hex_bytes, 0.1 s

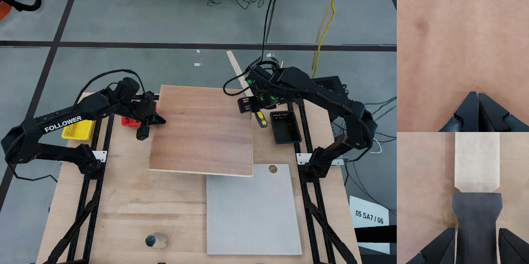R 219 791 461, -13 96 26, 96 6 27, 24. L -136 807 405, 77 64 -1, -1 0 -100, 0. Camera 1025, 0 91 41, 100 0 0

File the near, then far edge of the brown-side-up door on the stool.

80081B801800800800FFF800800800800800800FFF
